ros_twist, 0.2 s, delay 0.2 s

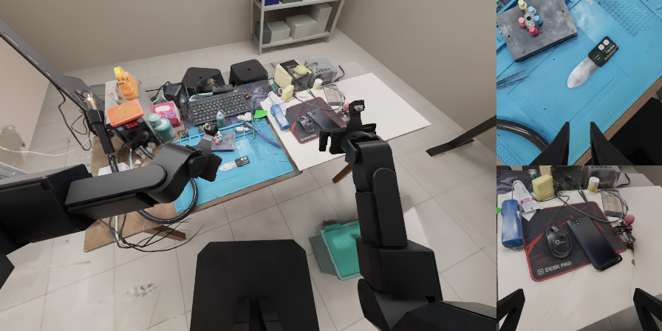R 555 -270 158, 84 -9 -54, 0 -99 16, 99. L 467 123 123, 43 -20 -88, -42 -91 0, 18. Base. Camera 217 23 565, 48 -2 -87, -3 -100 0

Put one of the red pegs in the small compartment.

right_twist: {linear: {x: 0.000, y: 0.000, z: 0.000}, angular: {x: 0.00, y: 0.00, z: 0.00}}
right_gripper: {position: 0.099}
left_twist: {linear: {x: 0.000, y: 0.000, z: 0.000}, angular: {x: 0.00, y: 0.00, z: 0.00}}
left_gripper: {position: 0.019}
cmd_vel: {linear: {x: 0.046, y: 0.019}, angular: {z: -0.03}}
